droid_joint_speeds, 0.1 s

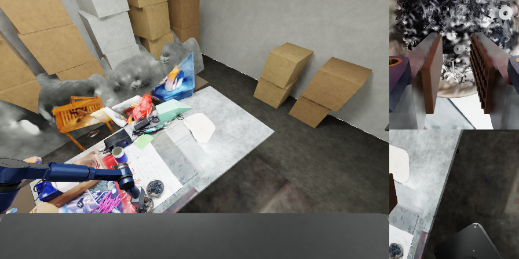R joints 88 -66 -147 87 141 52, 249 -508 739, 57 -1 -82, -51 -79 -34, 75. L joints 54 80 -48 119 -35 28, 265 294 45, -1 0 -100, 100 6 -1, 19. Torso joints 417. Base. Camera 23 1 1049, 63 0 -78, 0 -100 0

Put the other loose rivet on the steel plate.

[0.00, 0.00, 0.00, 0.00, 0.00, 0.00, 0.00, 0.01, 0.03, 0.08, -0.04, 0.02, 0.05, 0.73, 0.000, 0.000, 0.000, 0.00]
